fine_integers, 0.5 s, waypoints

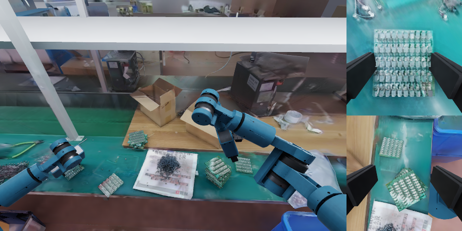R 485 -243 196, 0 -44 -90, -100 0 0, 72. L 523 507 21, 26 35 -90, 80 -60 0, 69. Base. Camera 61 0 746, 77 0 -64, -1 -100 0
48465,-24305,19550,19769,-19686,4565,7200,52304,50698,2102,-25724,-12950,-5957,6927,0,0,0

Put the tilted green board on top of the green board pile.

48467,-24303,19549,19778,-19682,4539,7200,52147,50727,3375,-25688,-12976,-5947,4454,1,0,-2
